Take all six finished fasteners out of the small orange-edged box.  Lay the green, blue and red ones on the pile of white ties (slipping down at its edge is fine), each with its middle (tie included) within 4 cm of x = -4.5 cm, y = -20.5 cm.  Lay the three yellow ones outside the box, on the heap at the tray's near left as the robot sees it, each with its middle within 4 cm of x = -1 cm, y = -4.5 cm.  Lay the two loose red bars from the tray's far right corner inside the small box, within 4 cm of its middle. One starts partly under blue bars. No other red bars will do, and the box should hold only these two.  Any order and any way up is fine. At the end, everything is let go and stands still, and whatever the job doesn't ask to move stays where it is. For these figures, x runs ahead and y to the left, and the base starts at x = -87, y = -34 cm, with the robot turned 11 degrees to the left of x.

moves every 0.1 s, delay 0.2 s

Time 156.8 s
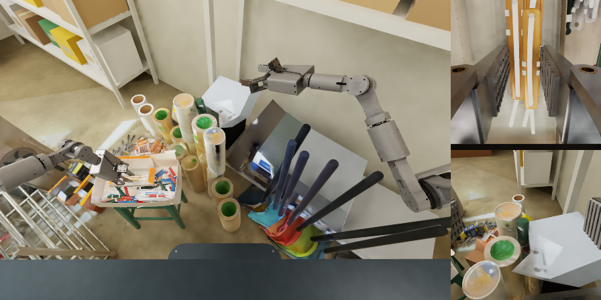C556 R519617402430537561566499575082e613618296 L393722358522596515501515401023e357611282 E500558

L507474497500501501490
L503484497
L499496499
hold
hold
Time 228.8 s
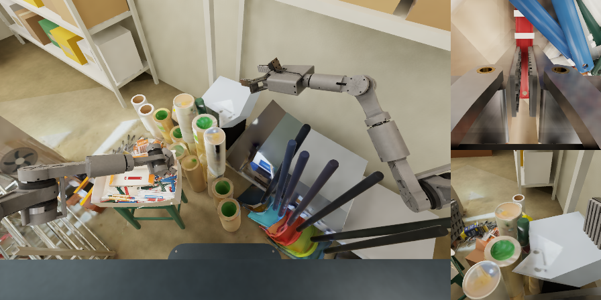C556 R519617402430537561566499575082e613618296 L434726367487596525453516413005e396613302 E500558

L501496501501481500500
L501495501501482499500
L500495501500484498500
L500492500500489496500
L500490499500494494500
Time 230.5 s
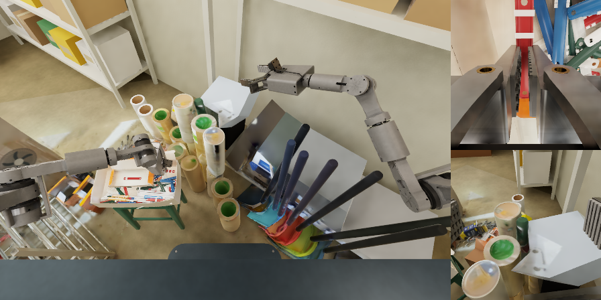C556 R519617402430537561566499575082e613618296 L432714363496598521494521402005e382612300 E500558

L463502487
L462502489499499499500
L460505493498499498500
L457507496498498498500
L452510500498498499500
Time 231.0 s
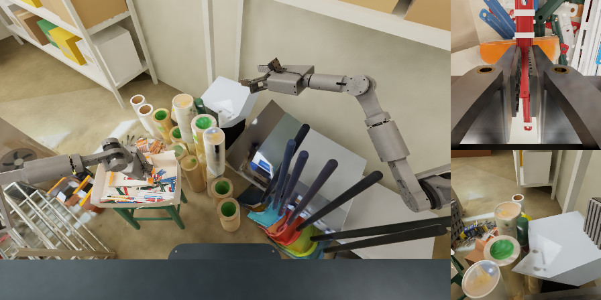C556 R519617402430537561566499575082e613618296 L415714357501598519496519402005e365610292 E500558

L448513502498499498500
L465520504
L483525503
L496521502
L501515501
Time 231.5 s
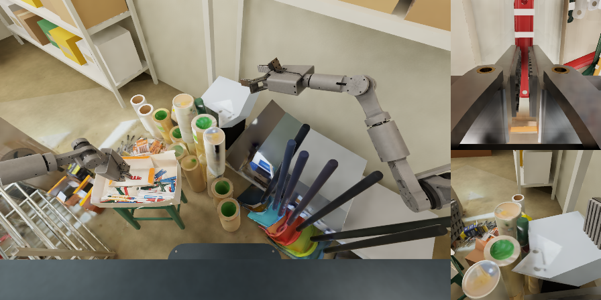C556 R519617402430537561566499575082e613618296 L393721358503599517499517401005e355606288 E500558

L501507501499500500512
L501502501499500500512
L500500501500500500509e502503497
Le501503496
hold
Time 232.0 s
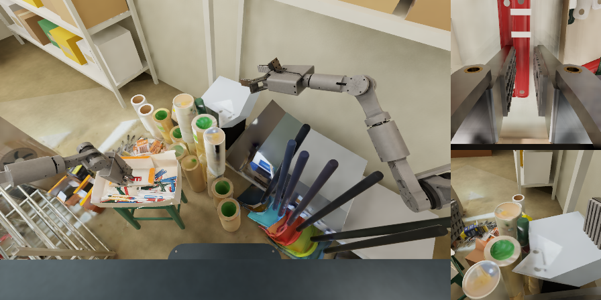C556 R519617402430537561566499575082e613618296 L393726358503599515499515401014e359608289 E500558

hold
hold
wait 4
L500484497
L499467495
L509457493499500498540
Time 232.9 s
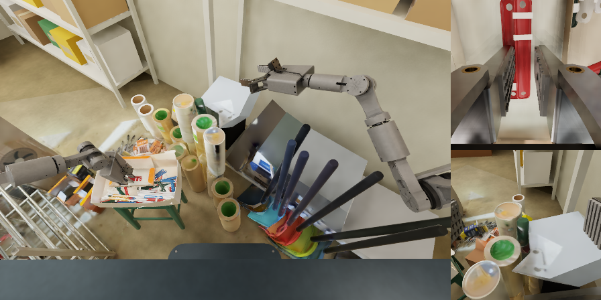C556 R519617402430537561566499575082e613618296 L394725358504599515499515401015e358608289 E500558

L518454491499500496540
L526454491499501495540
L530455490498501495535
L532456491497501494523
L533456492498501494513
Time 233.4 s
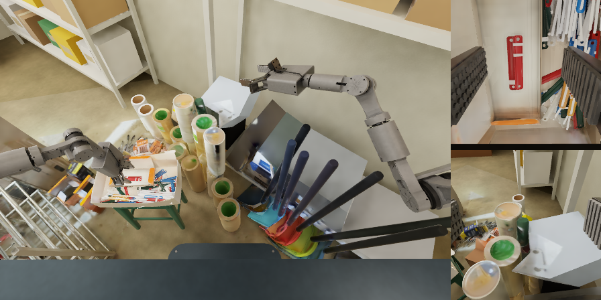C556 R519617402430537561566499575082e613618296 L402703352509599512499513401061e350603288 E500558

L526465494499500496500
L519474495499500497500
L509487498
L503496501e502503498
Le502504497
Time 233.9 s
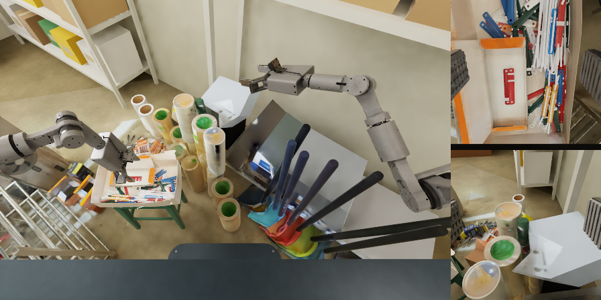C556 R519617402430537561566499575082e613618296 L415686347517598509499509400079e348600291 E500558

hold
hold
hold
hold
hold
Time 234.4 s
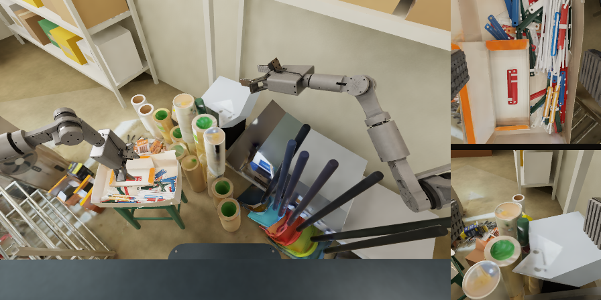C556 R519617402430537561566499575082e613618296 L416684349517598509500509400079e349600291 E500558

hold
hold
hold
hold
hold
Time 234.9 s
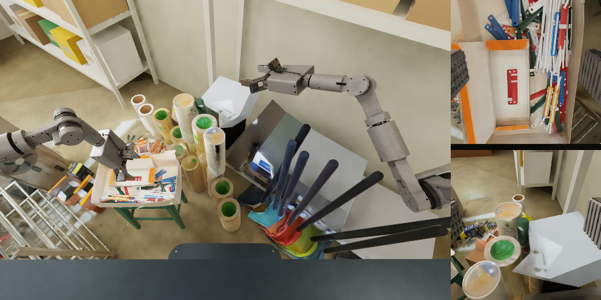C556 R519617402430537561566499575082e613618296 L416684349517598509500509400079e349600291 E500558

hold
hold
hold
hold
hold
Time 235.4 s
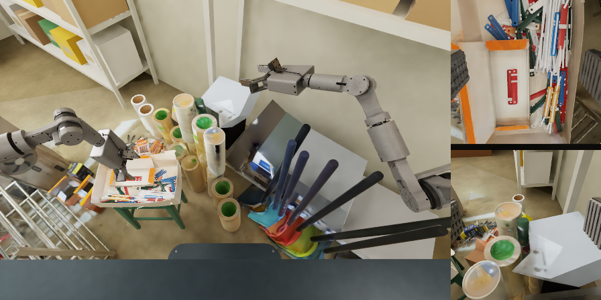C556 R519617402430537561566499575082e613618296 L416685349517598509500509400079e349600291 E500558

done
